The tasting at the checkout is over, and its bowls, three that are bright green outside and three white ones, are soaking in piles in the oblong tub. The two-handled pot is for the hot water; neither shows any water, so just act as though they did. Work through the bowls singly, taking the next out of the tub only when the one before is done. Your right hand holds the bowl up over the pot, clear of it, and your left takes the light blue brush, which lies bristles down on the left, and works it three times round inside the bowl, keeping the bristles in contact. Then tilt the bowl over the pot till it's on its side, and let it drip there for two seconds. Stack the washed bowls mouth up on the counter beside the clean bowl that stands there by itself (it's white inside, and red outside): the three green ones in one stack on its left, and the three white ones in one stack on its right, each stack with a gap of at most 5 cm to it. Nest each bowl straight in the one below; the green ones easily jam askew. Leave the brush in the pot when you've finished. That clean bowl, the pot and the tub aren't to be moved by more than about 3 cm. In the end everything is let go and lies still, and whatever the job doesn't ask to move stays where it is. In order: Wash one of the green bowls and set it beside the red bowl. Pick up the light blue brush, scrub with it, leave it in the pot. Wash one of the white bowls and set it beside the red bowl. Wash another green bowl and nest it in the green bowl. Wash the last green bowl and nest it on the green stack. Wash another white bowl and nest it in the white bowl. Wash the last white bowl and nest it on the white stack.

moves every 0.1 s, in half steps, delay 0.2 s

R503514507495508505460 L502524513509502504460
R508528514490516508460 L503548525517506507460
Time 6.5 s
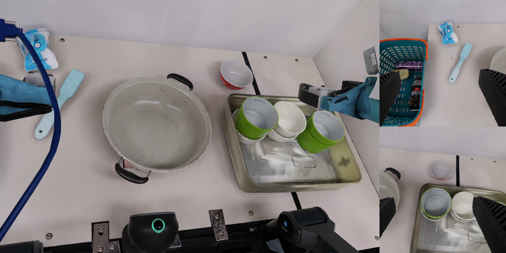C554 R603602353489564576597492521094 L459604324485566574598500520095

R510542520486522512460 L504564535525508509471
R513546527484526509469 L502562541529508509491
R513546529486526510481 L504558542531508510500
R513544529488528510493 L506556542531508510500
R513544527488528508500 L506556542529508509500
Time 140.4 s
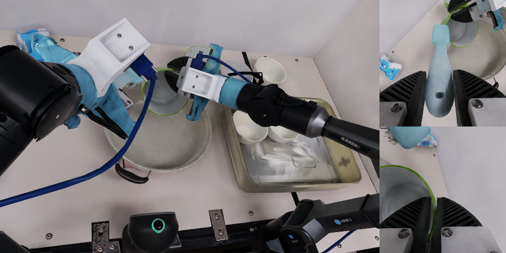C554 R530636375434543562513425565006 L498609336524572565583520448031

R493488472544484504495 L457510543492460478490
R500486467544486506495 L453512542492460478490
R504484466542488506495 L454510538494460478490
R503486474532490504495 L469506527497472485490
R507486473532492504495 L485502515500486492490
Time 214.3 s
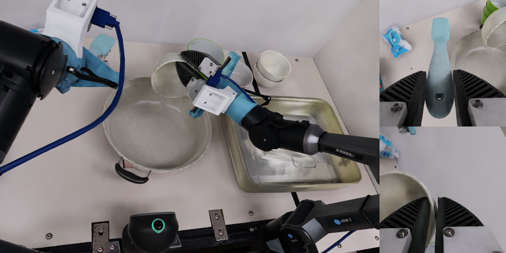C554 R536626381434512574531414542009 L487613346514574566598500480031

R527506560475518505492
R535506562472520507492
R542506567470522511492
R536506556474520509492
R542510559472522509492
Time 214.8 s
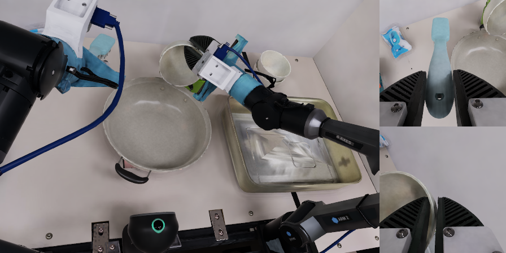C554 R542626393443521579542424550009 L487613346514574566598500480031

R547514564470524511492
R543516553474520509492
R549516554473522511492
R554518557473526513492
R546516549478520510492
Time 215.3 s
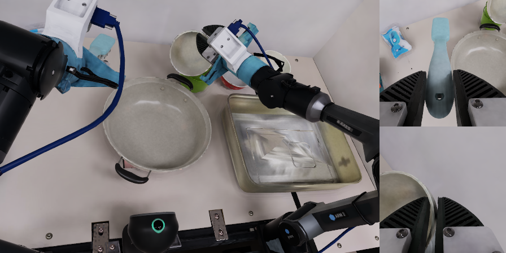C554 R550627403452530583555437555009 L487613346514574566598500480031

R552516550477524512492
R559518552473526515492
R549516542478520510492
R559516544477524514492
R564518547475528516492
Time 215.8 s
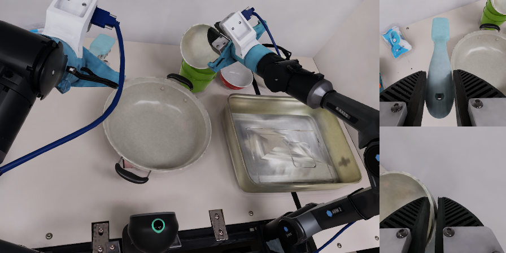C554 R560629413463538585568449553009 L487613346514574566598500480030

R554514539479524512492
R555514535479524512492 L521518510502506500490
R555514531481524513492 L543536520504514499490
R561516532479524512492 L556548525504518499490
R567516533479526512492 L565556522504520499490
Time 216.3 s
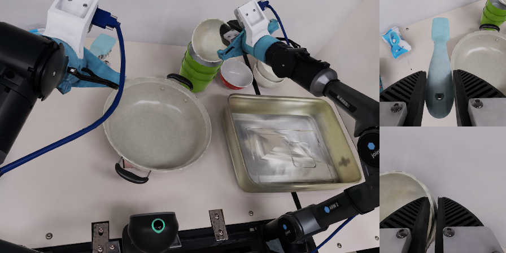C554 R570631420472545584580463547009 L489615347515573567597501477031

R567516531479526514492 L570558517506522499490
R564514528481526515492 L568554515507522497490
R566516527481526515492 L570556509507520497490
R569516525481528517492 L571556503507522497490
R567516523481528515492 L570554497507522497490
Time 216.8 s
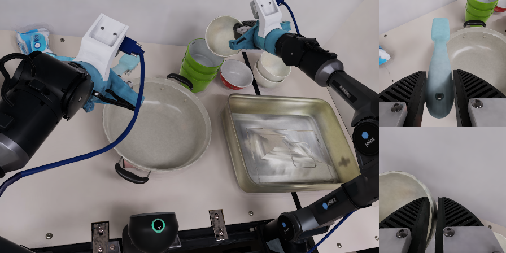C554 R582633426481552583589474536009 L501627351525570567593501465030

R570516519481528517492 L567556492507522497490
R572518518481530517492 L568556486507522495490
R570518515481528515492 L564554484507522495490
R573522512481530517492 L556560482505520497490
R577524510481530517492 L553566479505518497490
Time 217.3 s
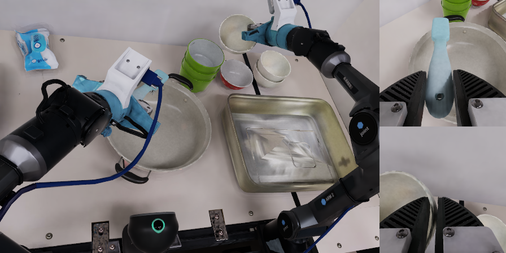C554 R594635430490559580597488521009 L514639349536567565587501451031

R570524507483528513492 L542560481503514496490
R574526506483530515492 L529568487503510496490
R577526504483532517492 L516574493501506496490
R569522501485528514492 L511564496
R578524498485530515492 L507538497
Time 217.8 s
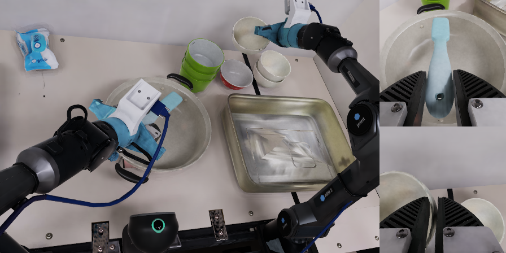C554 R607639432498566575600499503009 L521653346542566562583500444031

R584526497483534517492 L504512499
R568522496485528514492 L504500501
R572524493485530515492
R575526490485532517492
R563520491487528514492
